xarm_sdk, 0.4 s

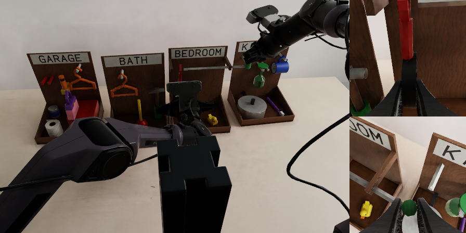R 530 -276 216, 55 34 -76, 52 -85 0, 16. L 507 -72 108, 99 6 -16, 6 -100 -1, 12. Camera -132 -8 579, 76 -5 -65, -7 -100 0
right.set_servo_cartesian([530.4, -275.9, 216.3, 179.9, -40.6, 31.6])
right.set_gripper_position(134)
left.set_servo_cartesian([506.7, -72.1, 108.3, -177.0, -80.9, 0.5])
left.set_gripper_position(106)

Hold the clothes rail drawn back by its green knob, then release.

right.set_servo_cartesian([530.6, -283.6, 213.6, 180.2, -40.1, 31.1])
right.set_gripper_position(4)
left.set_servo_cartesian([506.7, -72.0, 108.1, -176.6, -80.8, 0.0])
left.set_gripper_position(0)
